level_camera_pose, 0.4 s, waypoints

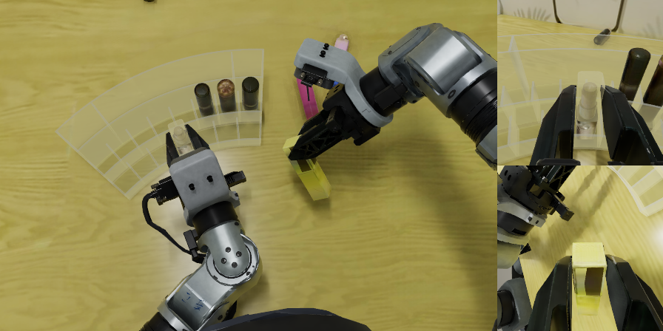R 59 608 184, -68 66 -32, 30 65 70, 21. L -81 636 206, -38 18 91, 92 -1 39, 18. Camera 708, 0 97 26, 100 0 0
R515652296432566468530565570021 L480659302462518591592499539018

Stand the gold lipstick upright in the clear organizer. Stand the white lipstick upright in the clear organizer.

R515652296432566468530565570000 L480659302462518591592500539032
